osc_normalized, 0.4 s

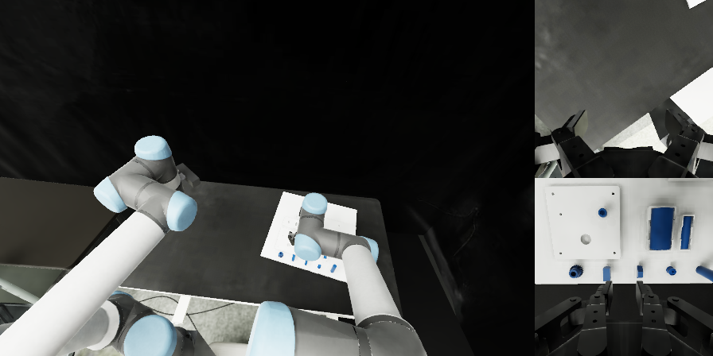R 337 -190 107, 0 0 -100, -27 -96 0, 27. L 336 247 307, 3 0 -100, -68 -74 -2, 85. Camera -127 -43 964, 70 1 -71, 3 -100 3

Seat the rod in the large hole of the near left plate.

[-0.158, -0.586, -0.038, 0.000, 0.000, 0.000, 0.35, 0.000, 0.000, 0.000, 0.000, 0.000, 0.000, -1.00]
